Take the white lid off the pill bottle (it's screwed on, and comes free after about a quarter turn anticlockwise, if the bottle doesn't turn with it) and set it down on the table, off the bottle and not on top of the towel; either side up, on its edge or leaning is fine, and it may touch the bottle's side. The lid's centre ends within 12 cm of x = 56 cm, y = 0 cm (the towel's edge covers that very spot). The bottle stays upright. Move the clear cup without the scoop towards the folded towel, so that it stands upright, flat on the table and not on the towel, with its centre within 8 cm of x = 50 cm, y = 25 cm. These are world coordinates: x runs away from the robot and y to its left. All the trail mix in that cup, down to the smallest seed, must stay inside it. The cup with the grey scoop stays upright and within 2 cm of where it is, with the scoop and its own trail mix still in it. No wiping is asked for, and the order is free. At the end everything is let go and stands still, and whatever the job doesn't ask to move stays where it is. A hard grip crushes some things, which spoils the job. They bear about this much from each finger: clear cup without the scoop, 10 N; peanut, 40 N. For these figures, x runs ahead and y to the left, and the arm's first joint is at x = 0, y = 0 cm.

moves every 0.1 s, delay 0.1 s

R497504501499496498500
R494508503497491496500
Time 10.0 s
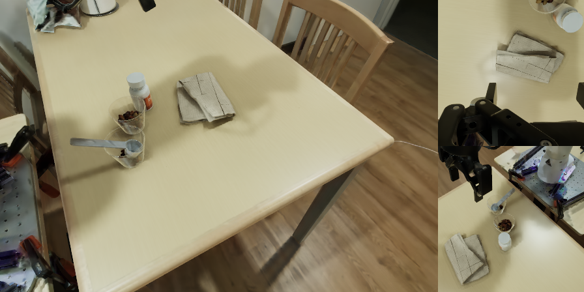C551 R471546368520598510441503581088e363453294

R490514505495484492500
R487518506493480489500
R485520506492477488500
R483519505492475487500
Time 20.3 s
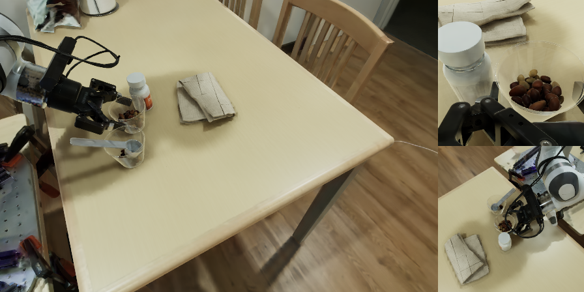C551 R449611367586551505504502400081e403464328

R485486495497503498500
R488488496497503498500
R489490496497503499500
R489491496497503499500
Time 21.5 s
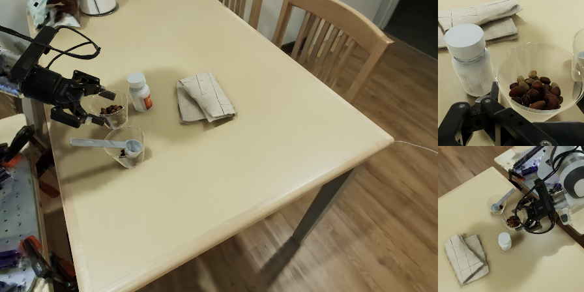C551 R440606366586551499497503400081e394460327

R498495497497500499500
R498495497497500499500
R498496498
R499496500
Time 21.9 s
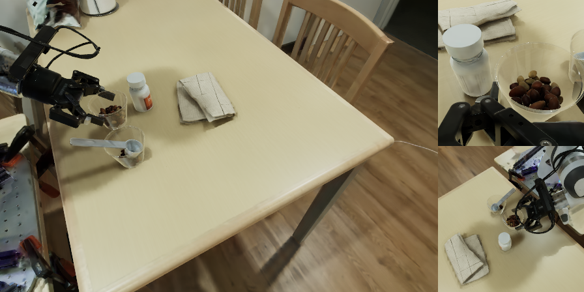C551 R440605366586551498497501400081e393460327

R499498500
hold
hold
hold
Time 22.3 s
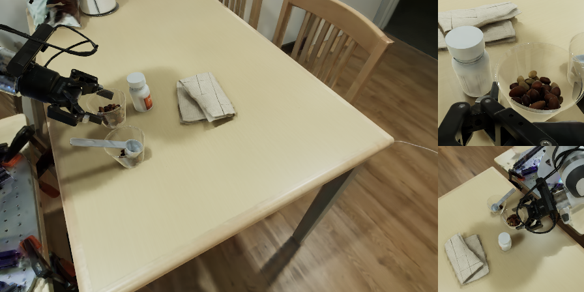C551 R440604366587550498497500400081e391459326

hold
R492500507500504500500
R484498515500506500500
R476495527500509500500
R472494537500512499500
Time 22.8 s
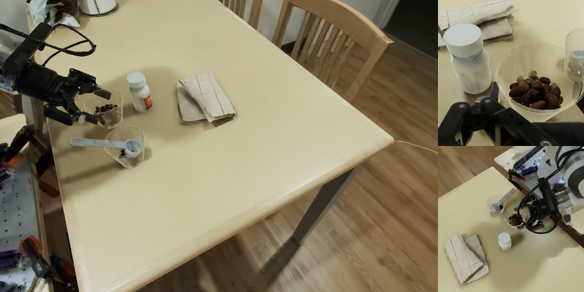C551 R437604366586551494493500400081e390459327

R474496536500512499500
R477500539499514500500
R481503540498517500500
R486505537498517501500
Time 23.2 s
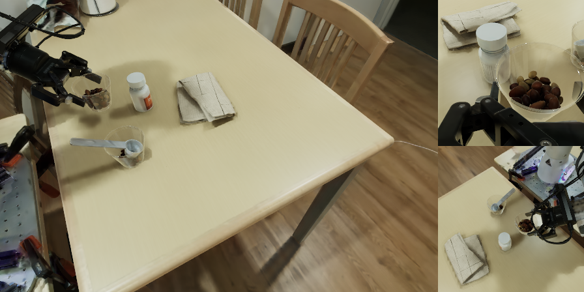C551 R429600377586550486482502402081e390461332

R494508541497519501500
R502510542497521501500
R507511535497518501500
R517514533496518501500
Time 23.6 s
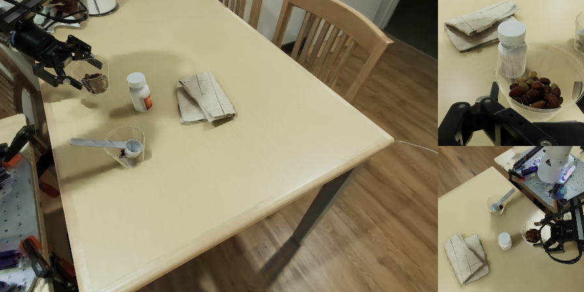C551 R426598389582550473467503406081e396467340

R525515530496518501500
R529514528496518500500
R533515529496518500500
R535516530496518500500e520545535
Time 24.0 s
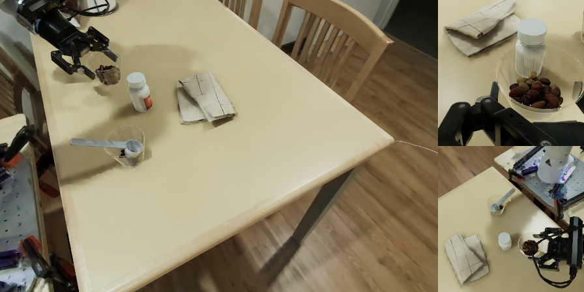C551 R432599399576552461454502411081e403475348

R534516528496518499500e516545534
R533519527496517499500
R530521525496515499500
R527523521496514499500
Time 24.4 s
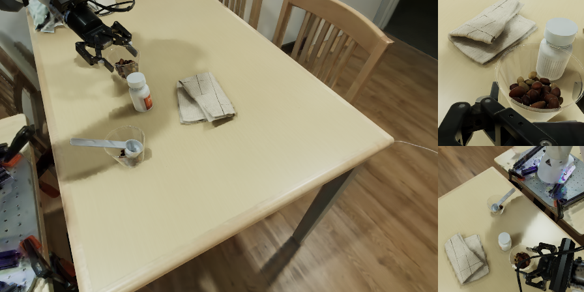C551 R442601408570552451441502419081e407484354

R521521514495512499500
R515523508495509499500
R511523504495507499500
R509523501495506498500
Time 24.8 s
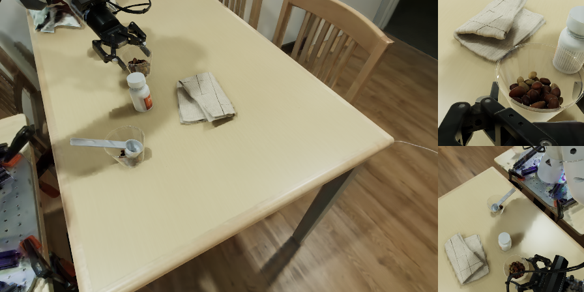C551 R448605414565553445435502424081e409492359

R508520499495505498500
R507515497496504498500
R507514496496503498500
R507513495496503498500
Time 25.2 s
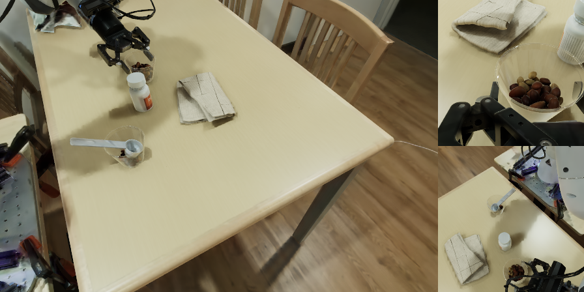C551 R448610415563553444433501426081e410497362

R507514494496503497500
R507516494496503497500
R507515494496503497500
R507513494496502497500
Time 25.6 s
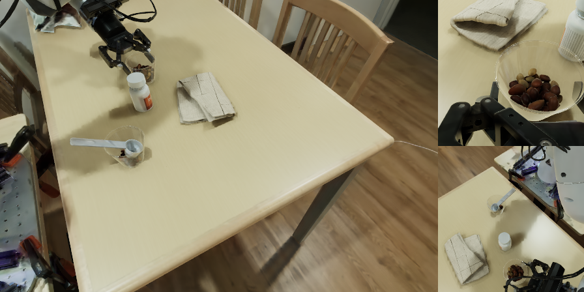C551 R448611415563553443433500426081e410498362

R506511494496502497500
R507509494496502497500
R507508494496502497500
R507508494496502497500
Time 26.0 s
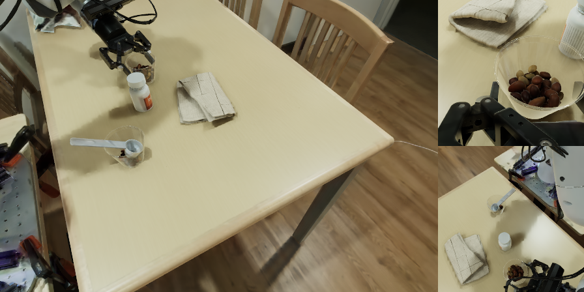C551 R448613415562553443432500426081e411500363

R506508495497502497500
R504506497
R503503500
R502500501
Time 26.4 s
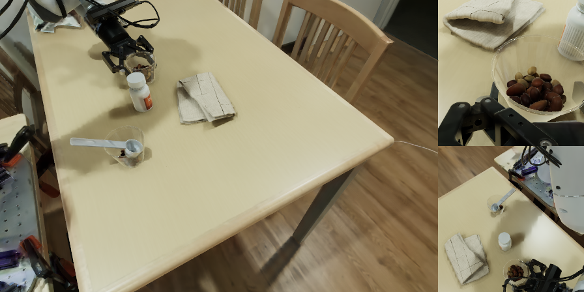C551 R450615413562550439431498428081e411502364

R501498502
R500497501
R500498500
R499498499
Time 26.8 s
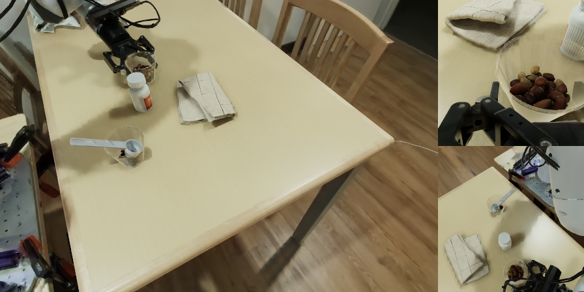C551 R450615414563549440431499428081e411503365

R499498499
R499499499
R500499499
R500498498
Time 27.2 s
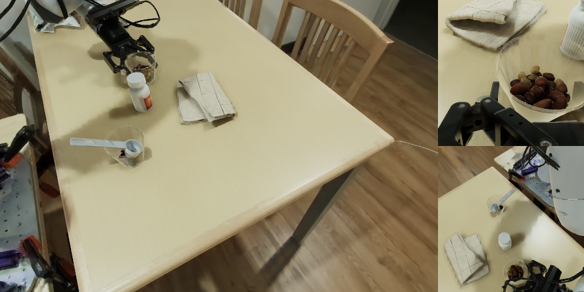C551 R450615414563549440431500428081e411503365

R500499498
R500499498
R500499498
R500499498
R500499498
R500499498
R500498499
R500499499
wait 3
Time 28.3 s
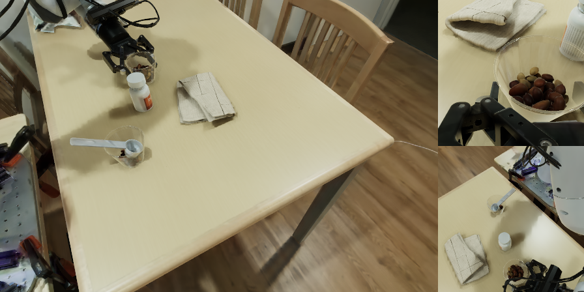C551 R450614414563549440431500428081e411503365

hold
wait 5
R490496508500500501507
R481491515501500501507
R475478521504501500505
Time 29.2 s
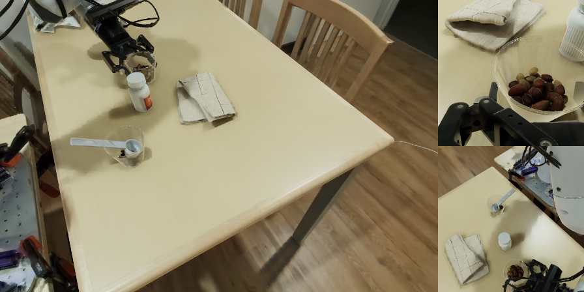C551 R449614414563550440431500427085e410502365

R473467523507504500500
R480456518513508500500
R486450511518512501500
R494455499521515502500
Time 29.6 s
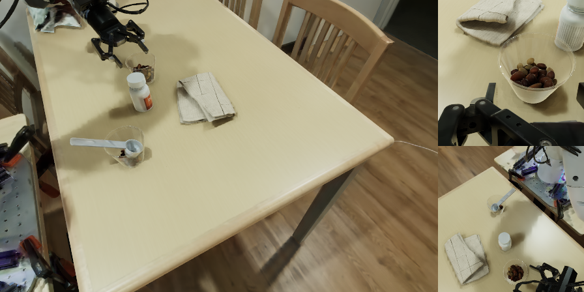C551 R443606421562555444430507429088e409498363

R499465488523515504500
R502477479523516505500
R503485473523516505500
R502490470522516505500e495453453
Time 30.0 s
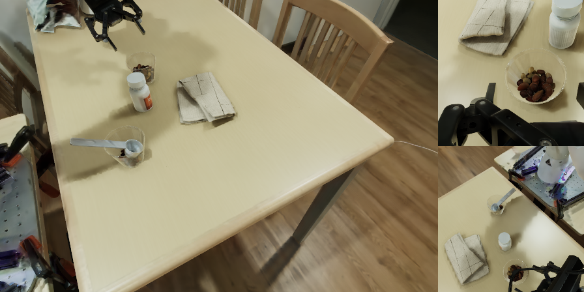C551 R444595421553568450420521443088e410485353

R500492469522517504500e490455453
R500492468521517504500
R500491468521518505500
R500491469521518506500
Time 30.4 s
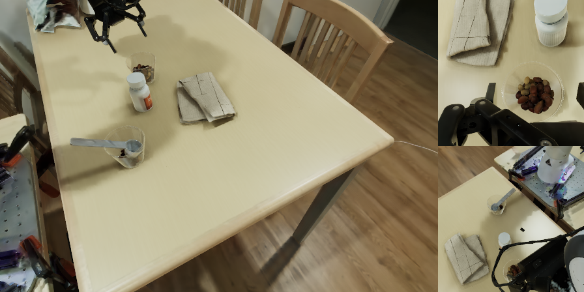C551 R446594413543581459412528463088e410474340

R501490470521519506500
R502490471520520506500
R502489472520520506500
R502489473519520507500
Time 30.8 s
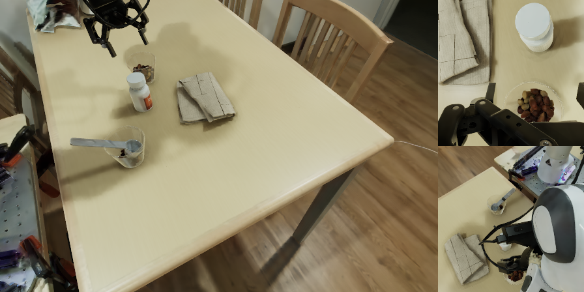C551 R447593404530590469405527486088e405465328

R503488474518520507500
R504488475518520507500
R505487477517519508500
R504488486512513505500
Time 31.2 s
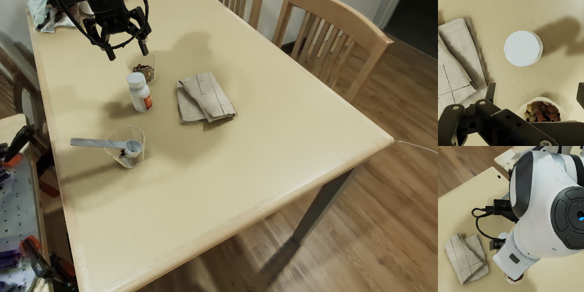C551 R448592395517597481403519513088e397459320

R505488489511511505500
R503489493510510505500
R503489494510509506500
R504490497509506504500
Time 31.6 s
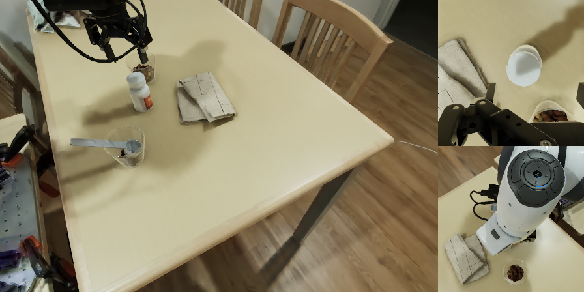C551 R449590389509599488405512529088e390456317

R505490499508505503500
R504491500508504503500
R504491500507505504500
R506491500507505504500
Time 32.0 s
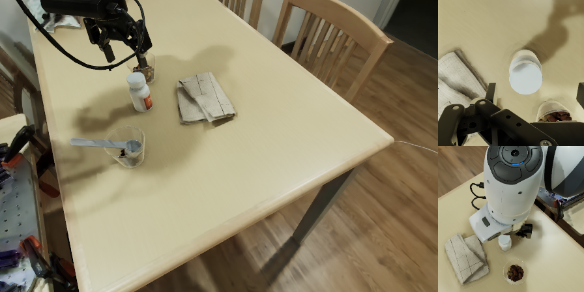C551 R449590386504600493407506537088e387455315

R507490500508505504500
R506491503507502503500
R505492506505500501500
R504493508504498500500
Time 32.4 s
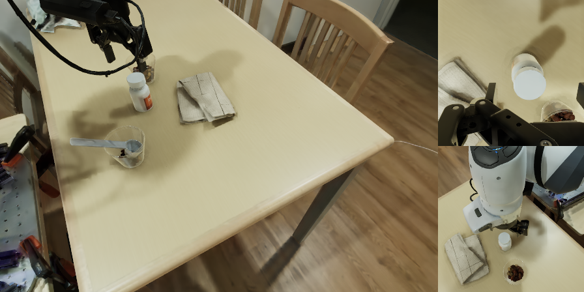C551 R450589383500600496410501543088e385455315

R503493510504498500500
R503493511504498500500
R503493511504498500500
R503494510503498500500
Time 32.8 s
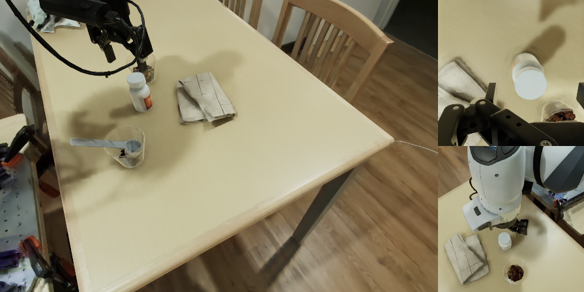C551 R450589384500600497410501543088e384455315

R502495507
R501496506
R501498505
R500499503
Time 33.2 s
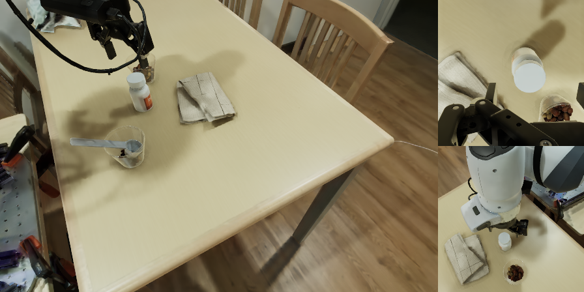C551 R451587385500600500409501542088e383454315

hold
hold
hold
R500511500500500501479
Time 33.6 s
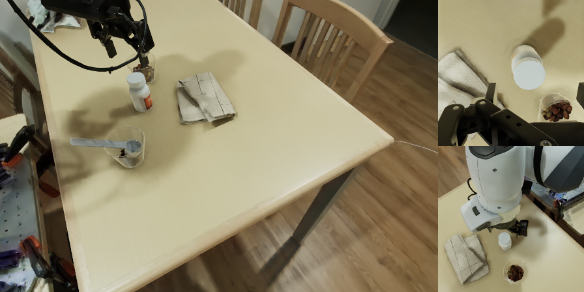C551 R451587386501600500409501542088e383454315

R500519500500500501479
R501524500500500501482
R502526499500500500493
R502525499
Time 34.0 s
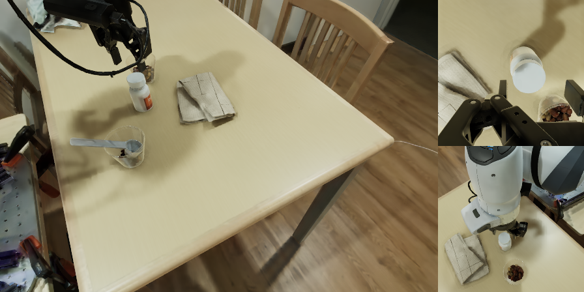C551 R451590386499600500409499541066e386455315

R502522499
R501519500
R501516500
R501515500
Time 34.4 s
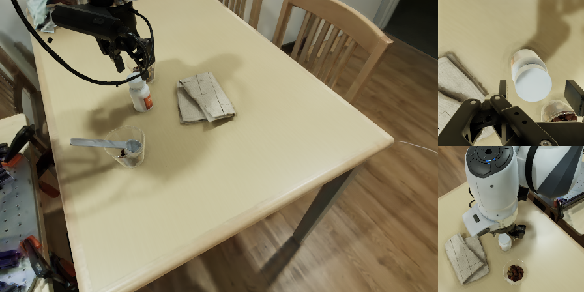C551 R451595385498600500409498541066e392456315

R501515500
R501513500
R500510500
R500507500
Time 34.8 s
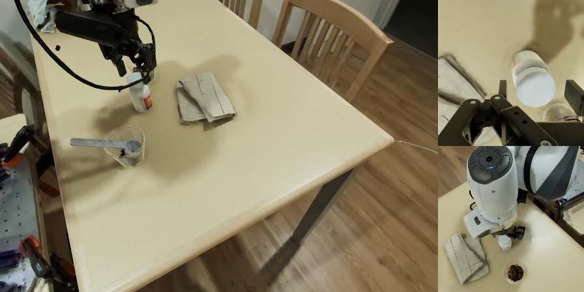C551 R452598385498600500409498541066e395457315

R500505500
R501504500
R501504500
R500504500
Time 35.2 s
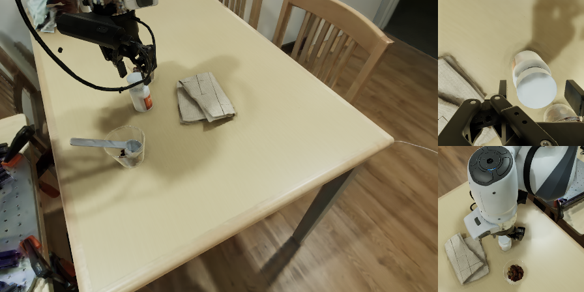C551 R452599386499600500409499541066e396457315

R499503499
R499502499
hold
hold
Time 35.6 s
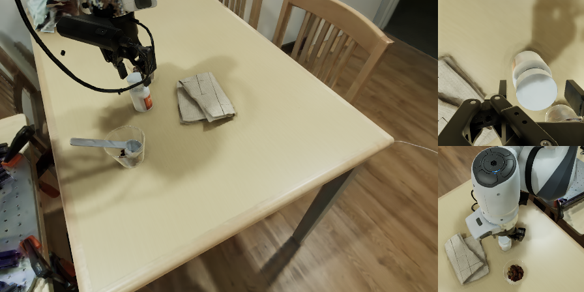C551 R452600386500600500409500542066e397458315

hold
hold
R500499499500500500460
R500499499500500500460
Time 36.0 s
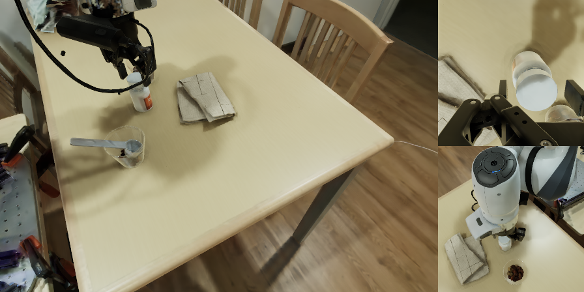C551 R452600386500600500409500542065e397458315

R500499499500500500460
R500499499500500500460
R500500499500500500460
R500500499500500500460
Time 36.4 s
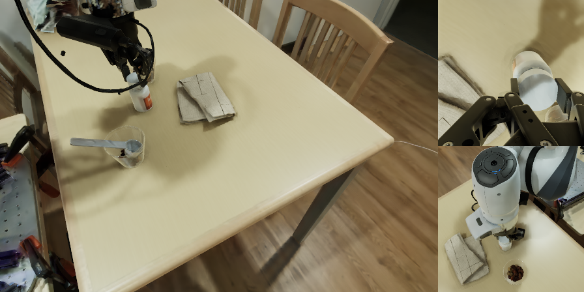C551 R452600386500600500409500542044e397458315

R500500499500500500460
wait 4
R500504499
R500509499
R500509499
R499510499
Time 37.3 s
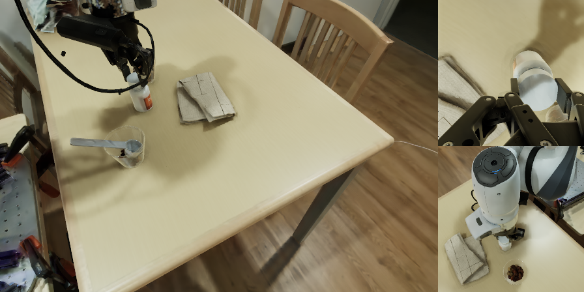C551 R452600386500600500409500542044e397458315

R498510499499495501490
R498510499499489501490
R498510499499476501490
R498510499499463502490
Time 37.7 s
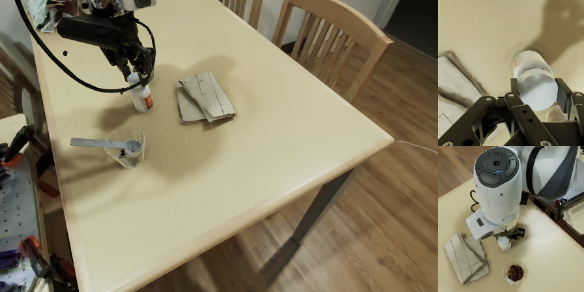C551 R452600386502600500407502537044e397458315

R497510498499448503490
R497510498499436503490
R497510498499429503490
R497510498499426503490
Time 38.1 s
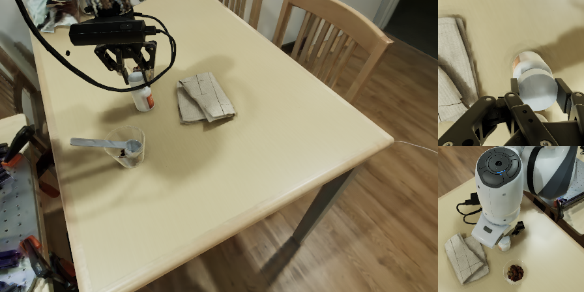C551 R453600386503600499401502487044e398458315

R496510499499424503490
R495510499499424504490
R495510499499432504490
R495510499500441504490e517505493
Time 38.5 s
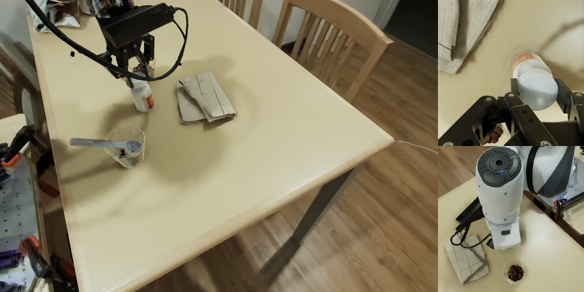C551 R453600386504600499437502423044e399458313

R494503500500461504490e507502496
R494496499500477504490
R494489499500489505490
R495482499500495504490
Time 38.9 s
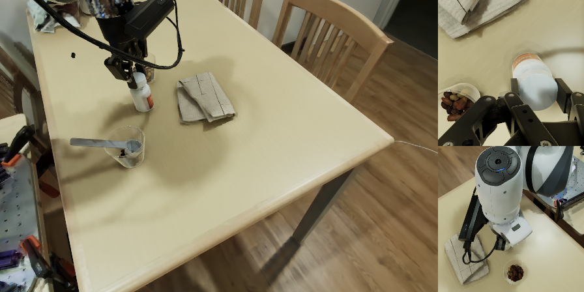C551 R452599386503600500471501404044e399458312

R498475499499497502490
R499470499
R499476499
R499482499
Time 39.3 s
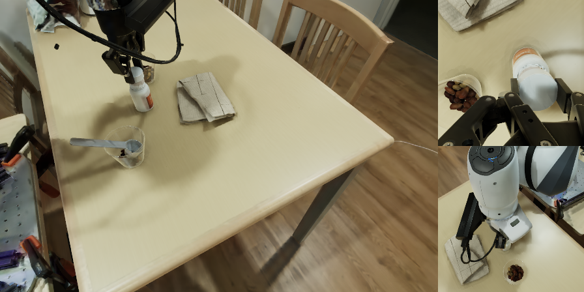C551 R452595386500600501473501404044e394456313

R498489500
R498494500
R497496500
R497497500500499503490
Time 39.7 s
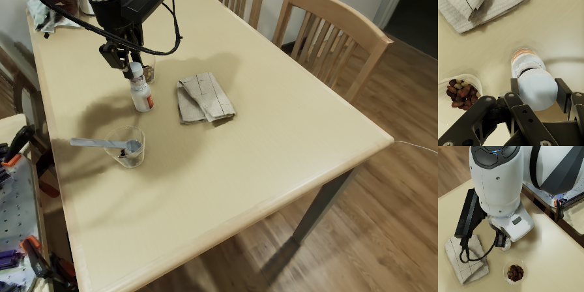C551 R452592385502600500473500404044e389455314

R498496501
R499496502
R500496503
R501497503
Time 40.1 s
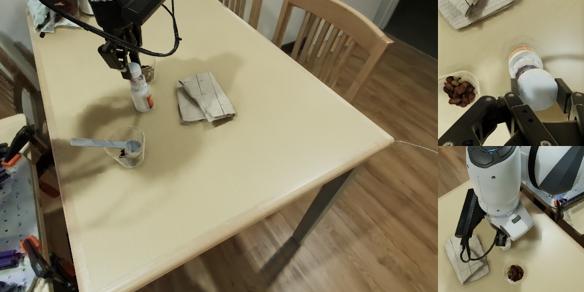C551 R451592385500600500474500403044e388455314

R501498502
hold
hold
hold
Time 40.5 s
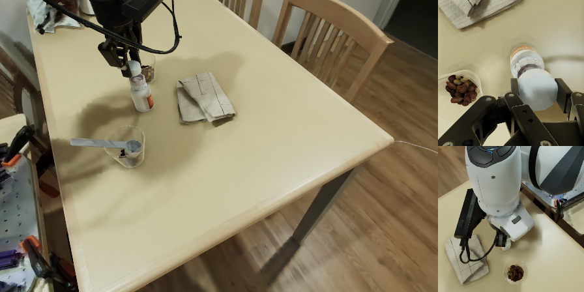C551 R452591385500600500474500403044e388455314

hold
R507502494500504500490
R514504486500509500490
R524506477500516500490
R530508470500521500490
R525508475500518500490
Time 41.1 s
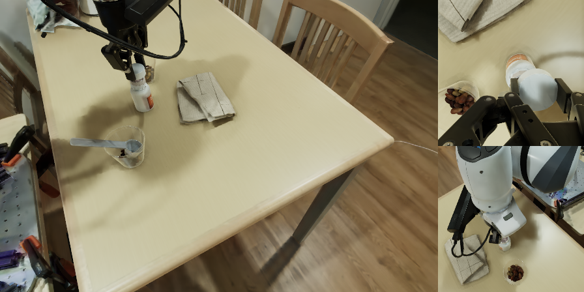C551 R456591381500600500466500406044e389455313

R526510475500519500490
R528511475500521500490
R524510480500518499490
R528510479501519499490
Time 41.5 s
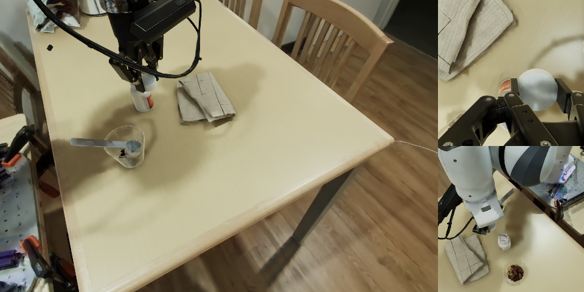C551 R464592372500600499449499414044e392455311

R530511477501520499490
R526510482501518499490
R529513480501519499490
R531515479501520499490
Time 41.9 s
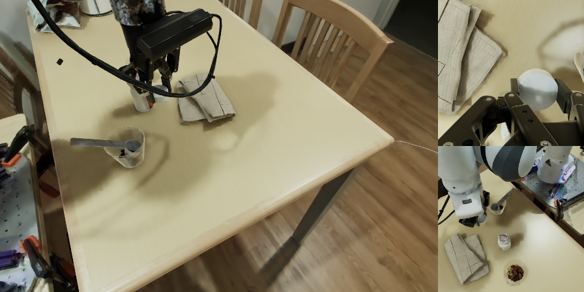C551 R471593363499600498434498425044e396456308

R527515483501517499490
R527522482502518499490
R528528482502519499490
R526530484502518499490
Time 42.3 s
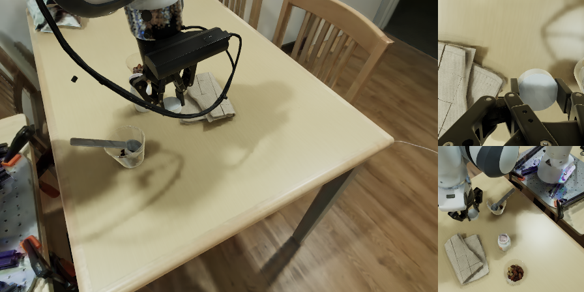C551 R479596355499600498422498438044e402458305

R522538489502515499490
R517541496502512499490
R513541501501510499490
R510538504501508499490
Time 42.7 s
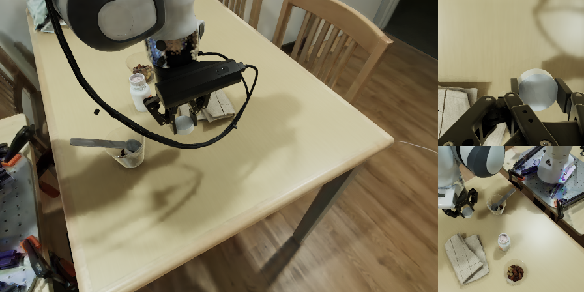C551 R485604349499600498414498450044e411462301

R508530506501506498490
R507526506501505498490
R506523506501504498490
R505521505501503498490
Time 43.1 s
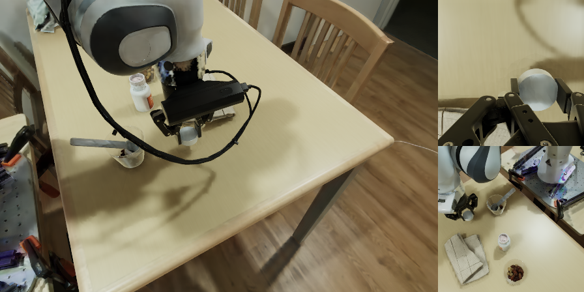C551 R487611348498600499411497455044e417466299

R505520505501503497490
R504517505501502497490
R503517506501502497490
R502517507
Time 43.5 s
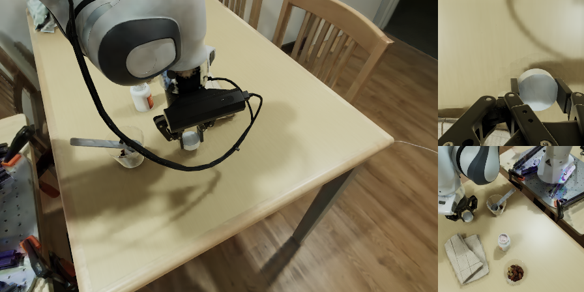C551 R488614347498600499410498457044e420468299

R502517507
R501515507
R501513507
R501511506
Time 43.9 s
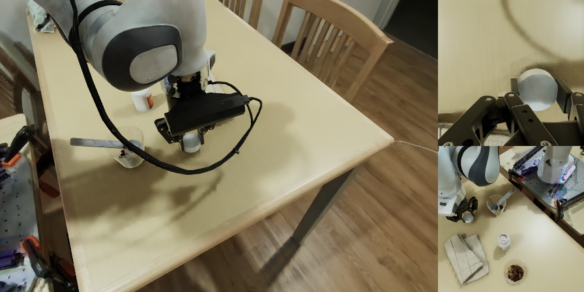C551 R488616347498600499410498457044e421469299

R501509506
R501509506
R501509506
R500508506
